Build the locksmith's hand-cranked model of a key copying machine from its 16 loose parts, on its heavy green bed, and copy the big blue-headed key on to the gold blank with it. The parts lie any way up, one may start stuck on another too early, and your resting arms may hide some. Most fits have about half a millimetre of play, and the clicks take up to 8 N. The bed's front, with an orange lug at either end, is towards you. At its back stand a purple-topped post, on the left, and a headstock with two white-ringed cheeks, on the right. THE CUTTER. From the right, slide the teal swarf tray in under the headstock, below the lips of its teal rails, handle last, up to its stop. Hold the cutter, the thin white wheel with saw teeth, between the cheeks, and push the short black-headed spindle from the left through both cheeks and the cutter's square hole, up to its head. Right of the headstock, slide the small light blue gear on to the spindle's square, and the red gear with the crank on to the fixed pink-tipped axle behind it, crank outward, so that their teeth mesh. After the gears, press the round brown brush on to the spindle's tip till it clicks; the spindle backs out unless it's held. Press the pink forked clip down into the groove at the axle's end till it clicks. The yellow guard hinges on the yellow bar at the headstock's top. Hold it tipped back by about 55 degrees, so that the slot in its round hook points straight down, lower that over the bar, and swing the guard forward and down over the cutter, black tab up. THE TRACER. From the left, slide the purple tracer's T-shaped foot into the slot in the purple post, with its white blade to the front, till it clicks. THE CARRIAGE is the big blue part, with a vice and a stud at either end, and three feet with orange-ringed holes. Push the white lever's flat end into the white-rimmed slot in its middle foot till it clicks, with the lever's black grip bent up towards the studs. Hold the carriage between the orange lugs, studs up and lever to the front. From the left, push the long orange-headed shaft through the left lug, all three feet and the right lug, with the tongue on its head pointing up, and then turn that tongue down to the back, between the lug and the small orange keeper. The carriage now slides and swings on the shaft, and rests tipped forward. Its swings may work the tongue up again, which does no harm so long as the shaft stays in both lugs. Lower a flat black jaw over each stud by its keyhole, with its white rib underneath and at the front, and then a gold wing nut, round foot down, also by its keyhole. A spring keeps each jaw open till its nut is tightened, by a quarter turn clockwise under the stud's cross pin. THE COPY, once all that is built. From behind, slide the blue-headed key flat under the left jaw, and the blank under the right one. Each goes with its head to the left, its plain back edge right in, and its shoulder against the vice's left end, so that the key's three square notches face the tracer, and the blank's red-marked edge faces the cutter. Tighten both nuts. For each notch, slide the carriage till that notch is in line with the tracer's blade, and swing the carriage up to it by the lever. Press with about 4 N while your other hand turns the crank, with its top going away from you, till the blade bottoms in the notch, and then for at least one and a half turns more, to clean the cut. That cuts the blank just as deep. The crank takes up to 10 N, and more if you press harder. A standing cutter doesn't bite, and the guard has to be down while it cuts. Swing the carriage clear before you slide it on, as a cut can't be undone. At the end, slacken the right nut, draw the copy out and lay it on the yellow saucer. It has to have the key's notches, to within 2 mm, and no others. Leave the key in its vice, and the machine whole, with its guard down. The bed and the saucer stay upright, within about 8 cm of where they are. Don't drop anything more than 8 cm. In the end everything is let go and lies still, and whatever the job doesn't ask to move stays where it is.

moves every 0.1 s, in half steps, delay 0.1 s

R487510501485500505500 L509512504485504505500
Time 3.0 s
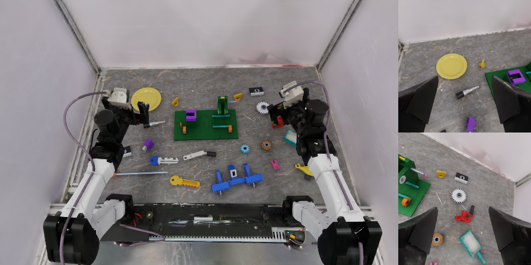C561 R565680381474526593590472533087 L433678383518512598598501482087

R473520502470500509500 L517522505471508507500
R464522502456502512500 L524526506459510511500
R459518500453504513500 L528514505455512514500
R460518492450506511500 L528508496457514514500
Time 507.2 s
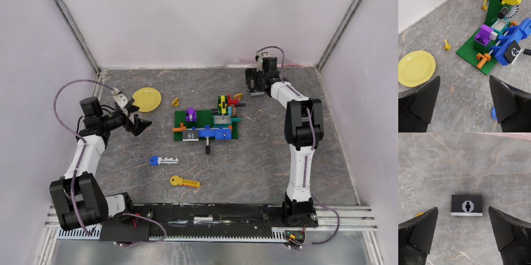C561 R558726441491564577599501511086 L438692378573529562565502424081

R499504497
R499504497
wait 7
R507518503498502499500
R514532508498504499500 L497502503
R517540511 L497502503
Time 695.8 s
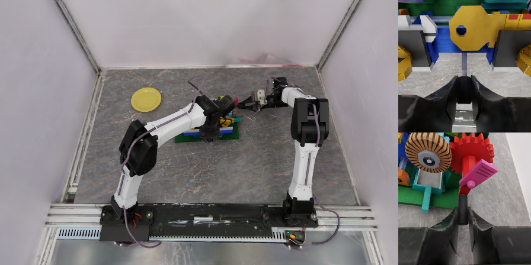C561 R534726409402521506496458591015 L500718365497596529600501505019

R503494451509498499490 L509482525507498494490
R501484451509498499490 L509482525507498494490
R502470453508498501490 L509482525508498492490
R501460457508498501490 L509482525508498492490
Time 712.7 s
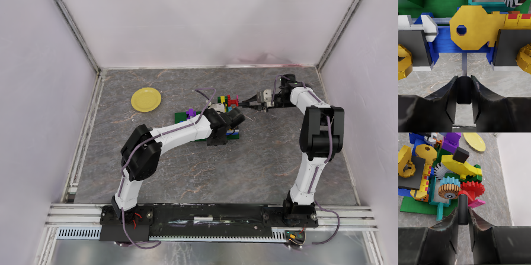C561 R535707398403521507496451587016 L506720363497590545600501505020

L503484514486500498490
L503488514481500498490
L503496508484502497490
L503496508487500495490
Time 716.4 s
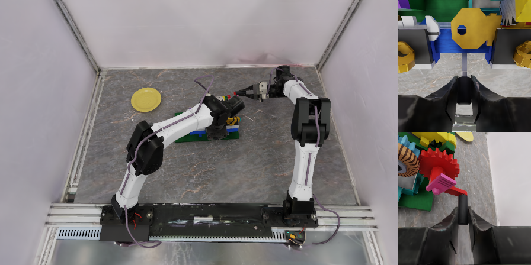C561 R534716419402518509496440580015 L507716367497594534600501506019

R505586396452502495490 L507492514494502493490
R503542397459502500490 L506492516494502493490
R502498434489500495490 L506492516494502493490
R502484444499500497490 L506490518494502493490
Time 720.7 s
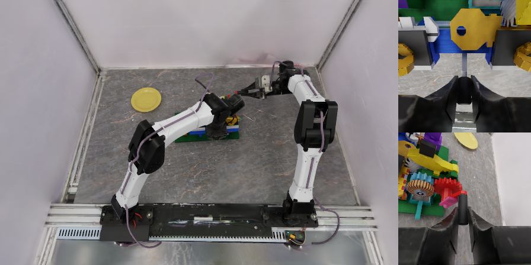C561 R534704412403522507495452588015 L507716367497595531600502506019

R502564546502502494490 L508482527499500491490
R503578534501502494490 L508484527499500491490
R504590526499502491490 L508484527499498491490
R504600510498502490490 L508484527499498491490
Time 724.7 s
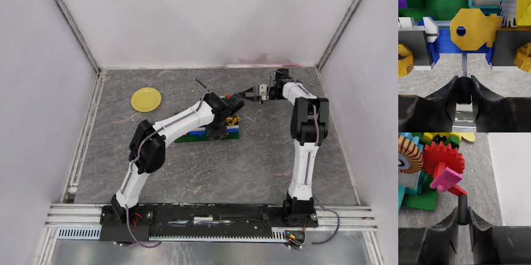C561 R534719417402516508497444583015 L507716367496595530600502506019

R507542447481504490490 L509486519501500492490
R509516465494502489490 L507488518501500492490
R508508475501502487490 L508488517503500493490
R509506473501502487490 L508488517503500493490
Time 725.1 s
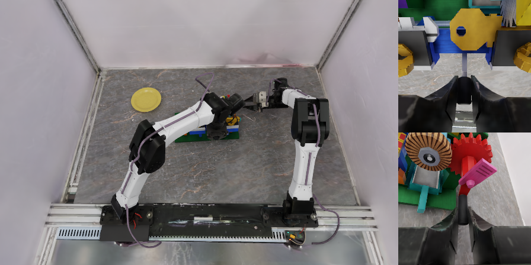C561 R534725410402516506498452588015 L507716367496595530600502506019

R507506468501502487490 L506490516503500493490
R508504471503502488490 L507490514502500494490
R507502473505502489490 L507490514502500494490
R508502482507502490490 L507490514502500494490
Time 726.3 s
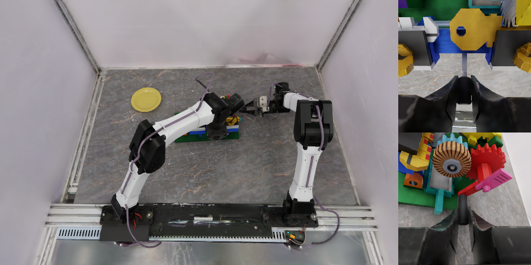C561 R535725404402518507497454589015 L507716367496595530600502506019

R504506506505500493490 L507490514502500494490
R504506506505500493490 L507490514502500494490
R504504506502500494490 L507490514502500494490
R503504503 L507490514502500494490
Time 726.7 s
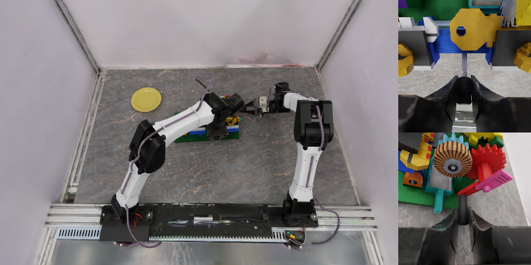C561 R535725404402519507497452588015 L507716367496595530600502506019

R503504503 L507490514502500494490
R503504503 L507490514502500494490
R501504503 L507490514502500494490
R499504502 L507490514502500494490
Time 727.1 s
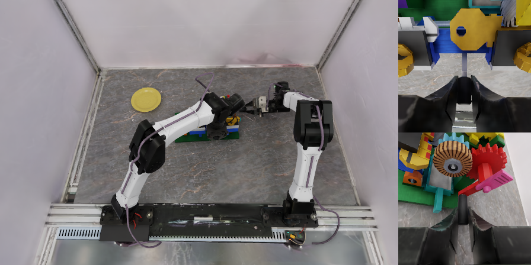C561 R535725404402521507495452588015 L507716367496595530600502506019

L507490514502500494490
L507490514502500494490
L508494512507500494490
L508498512511500494490
L508502508518500494490
L508504506519500495490
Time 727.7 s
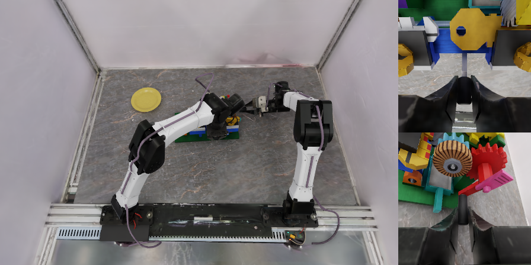C561 R535725404403522507495452588015 L507717367497595531600501505019

L508508501520500498490
L510512498520500498490
L509516493520498500490
L508522491518498499490
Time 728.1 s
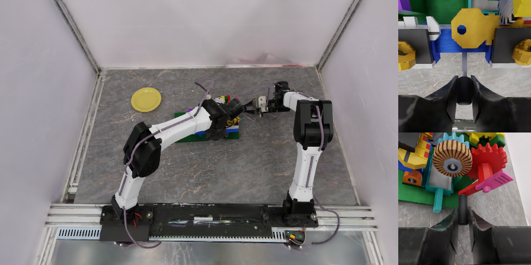C561 R535725404403522507495452588015 L506716367498591541600500505020

L511528485515500500490
L509532480513500499490
L508536475511500500490
L508540471510500502490
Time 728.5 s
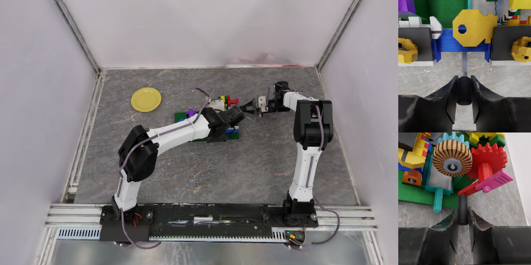C561 R535725405403522507495452587015 L506717366498585552600500505020

L507538473
L505536474497500503490
L500530478488498503490
L499528478483494508490
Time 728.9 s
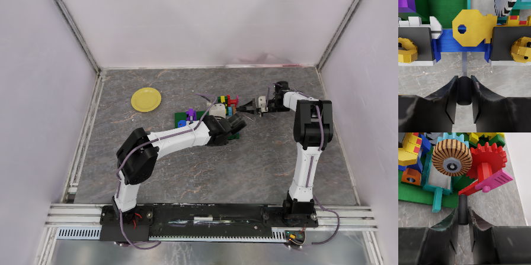C561 R535725405403522507495451587015 L507718365497581559600500505020

L489528480483494508490
L479528482483494508490
L467532480483496510490
L457532478483496510490
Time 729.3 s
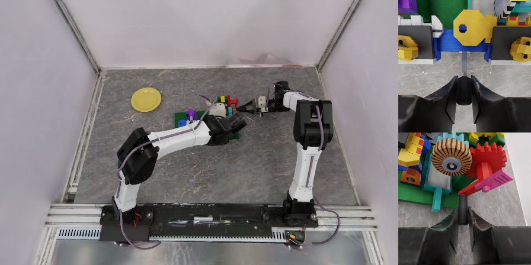C561 R535725405403522507495451587015 L507717365496581559600500507020

L445532477483496510490
L436532477482496512490
L428534474481496514490
L425538472478496517490
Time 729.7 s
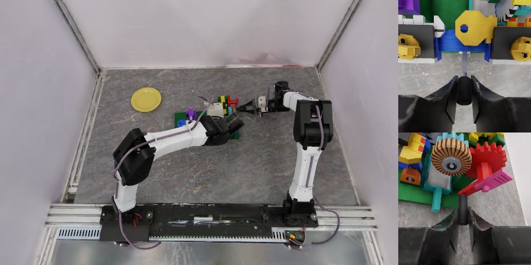C561 R535725405403522507495451587015 L506717366498579561600496508020

L422542469476496520490
L417542469475496524490
L412544467472496525490
L406544466471496527490
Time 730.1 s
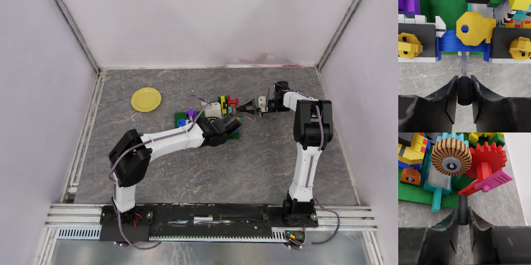C561 R535725405403522507495451587015 L506716366502578563599492508020

L407544467470496529490
L410544466470498531490
L415544466471502527490
L419544466471508522490
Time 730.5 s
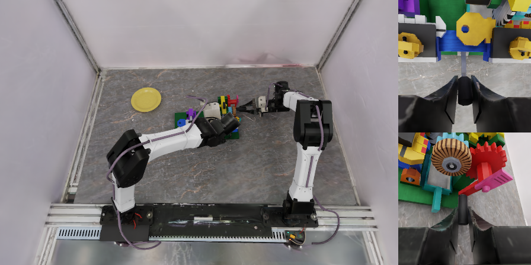C561 R535725405403522507495451587015 L506716366503577563599490508020

L419544466471508522490
L419544466470506524490
L417544465470504529490
L417544465470502529490
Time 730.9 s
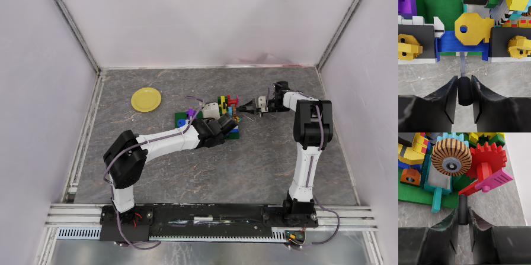C561 R535725405403522507495451587015 L506716366507577564599487505021

L417544465470502529490
L417544465470500529490
L417544465470500531490
L417544465470500531490
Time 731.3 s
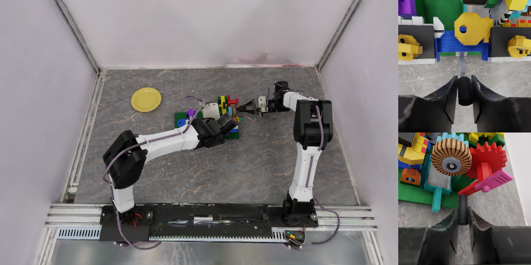C561 R535725405403522507495451587015 L506716366508577564599486504021

L417544465470500531490
L417544465470500531490
L417544465470500531490
L417544465470500531490
L417544465470500531490
L500500500500500500490
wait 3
L499504497507498503490
L500508496517498505490
L501512494525496508490
L501514492527496509490
L501514492527496509490
L501516492527496509490
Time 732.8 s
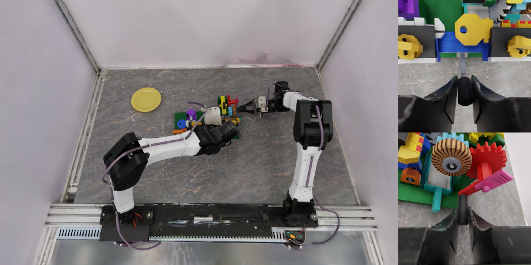C561 R535725405403522507495451587015 L506717365504569572599490504021

L502520490525496508490
L502520490525496508490
L503522488524498510490
L503526488526498511490
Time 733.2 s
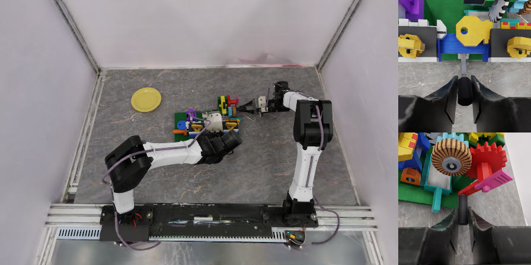C561 R535725405403521507495451587015 L506718365501559581600492505020

L504530486525498513490
L503534482526498515490
L504540480523500518490
L504546476518502519490
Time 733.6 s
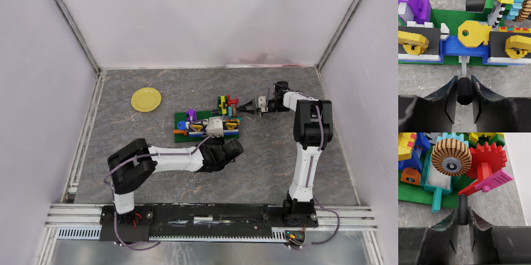C561 R535725405403521507495451587015 L506717364497545589599492507020

L502552475507504518490
L503558473495508517490
L500558474488506519490
L499560471481506520490
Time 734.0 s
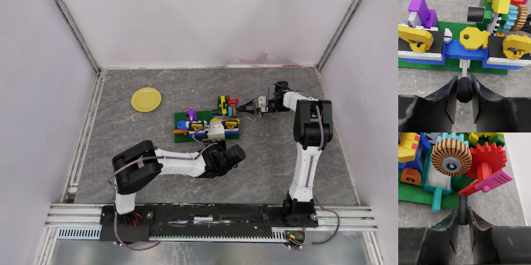C561 R535725405403521507495451587015 L506716365493533594599492511020

L498560473479504519490
L496560474478502521490
L487558475478502521490
L479560474478504521490
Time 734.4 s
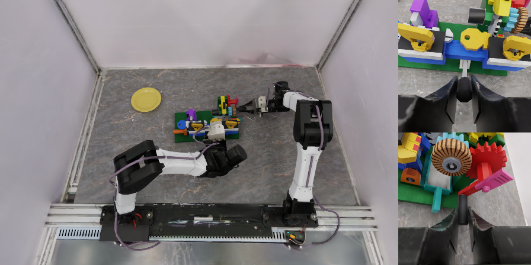C561 R535725405403521507495451587015 L506716365490533594599492513020

L469562471478506521490
L458562471477506523490
L450562470477506523490
L439562470477506523490
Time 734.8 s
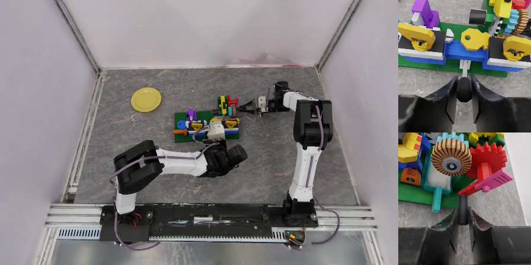C561 R535725405403521507495451587015 L505716365490533594599491514020

L433562469476506525490
L426562471475504528490
L426560471474504530490
L421558471474502535490
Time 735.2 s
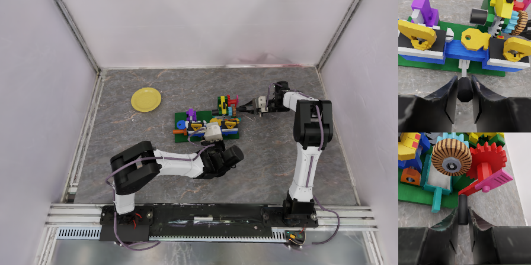C561 R535725405403521507495451587015 L505716365493532594598485512021

L415558470476502536490
L412558471475500537490
L416558473475500537490
L420558475477500538490
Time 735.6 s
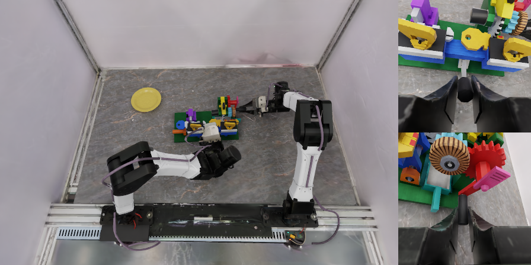C561 R535726404402521506495452588015 L504716364495533594598484511021

L425558477478506536490
L430558477479512534490
L430558477479512534490
L436558477477508534490
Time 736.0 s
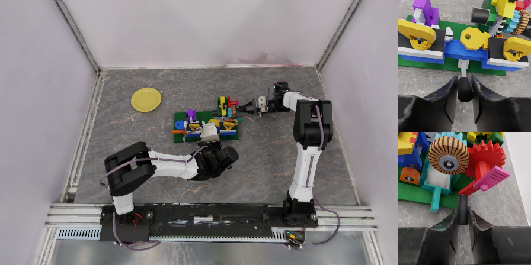C561 R535726404402521506495452588015 L502716364497533594598484508021

L446558479477506534490
L455558479478506532490
L459558478479506530490
L461560479479508530490
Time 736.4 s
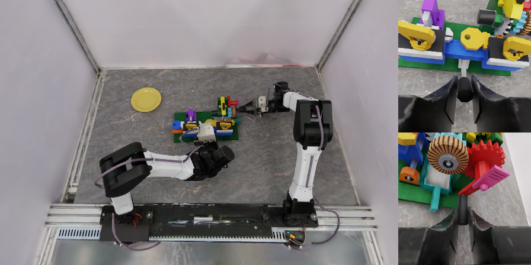C561 R535726404402521506495452588015 L499716364497533594599486508021

L462558477479508530490
L466558479479508528490
L472556479480508526490
L476554481481506524490
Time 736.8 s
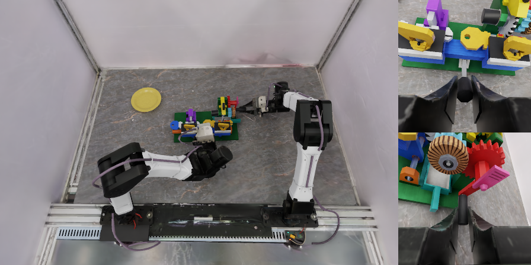C561 R535726404402521506495452588015 L498716363496534594599488508021

L477550482482506523490
L479548482482506523490
L479548482482506523490
L479548482482506521490
L479546482482506521490
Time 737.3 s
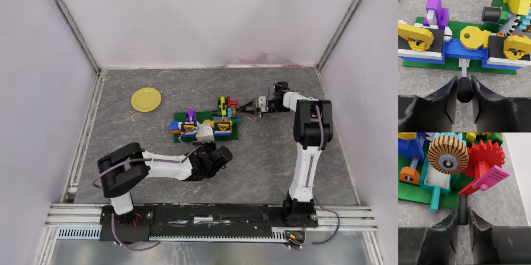C561 R535726404402521506495452588015 L497717363496534594599489508020

L481546483483506519490
L481546483483506519490
L480544485485504520490
L480542485486504518490
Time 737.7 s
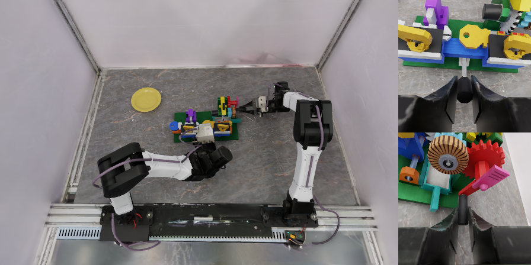C561 R535726404402521506495452588015 L497718363497536593599491507020

L481536488489502517490
L483526493494500515490
L490510498499498508490
L495496502
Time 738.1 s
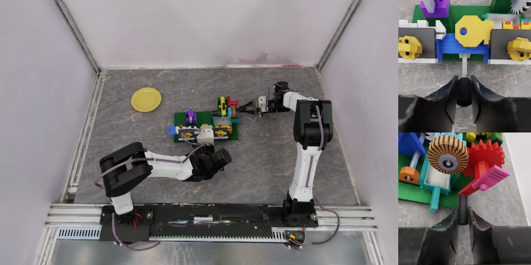C561 R535726404402521506495452588015 L495724361496542590600500504020

L500486504505496498490
L504484506506496496490
L506484507506498496490
L506482507506498496490
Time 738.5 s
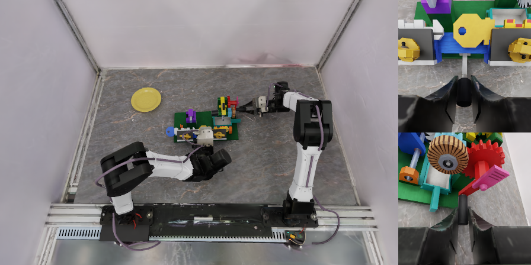C561 R535726405402521506495452588015 L494725360495544590600502505019

L506482507506498496490
L506484507506498496490
L506484507506498496490
L506484507506498496490
L506484507500498496490
L504484506495498496490
L504482506491498496490
L506480507484500496490
L506480507481500494490
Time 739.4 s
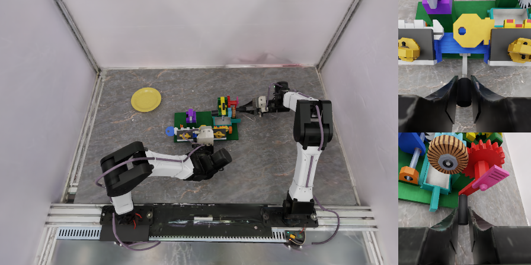C561 R535726405402521506495452588015 L494725360494545589600503505019

L506480507479500493490
L506482507477500492490
L506482507475500492490
L506482507475500492490
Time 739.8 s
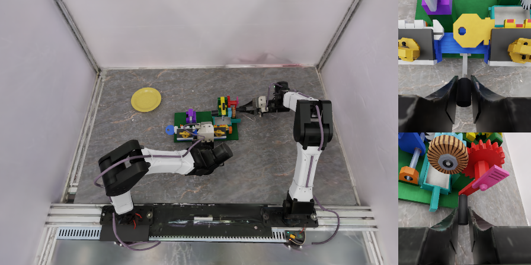C561 R535726405402521506495452588015 L494723361493552585600504506019

L505482509475502492490
L505482509473502491490
L505480509473500491490
L506478511474500489490
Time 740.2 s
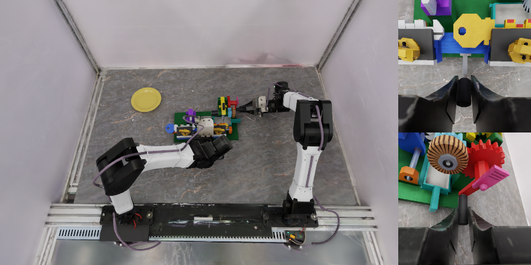C561 R535726405402521506495452588015 L494721362493561579600504505019

L507478514476500490490
L509484510484500491490
L509488508491500492490
L508492506496500494490
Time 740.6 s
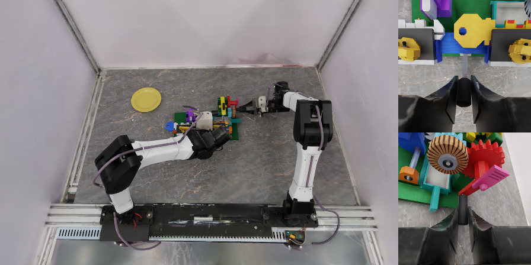C561 R535726405402521506495452588015 L493719363494569572600503505019

L510492507498500495490
L510492507498500495490
L510492507499500493490
L511494505499500493490
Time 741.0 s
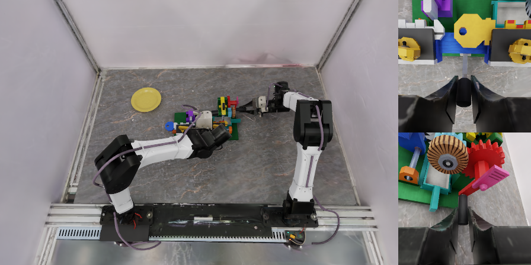C561 R535726405402521506495452588015 L493719364494570572600503506019

L511494505501500494490
L511494505501500494490
L512496503
L512496503
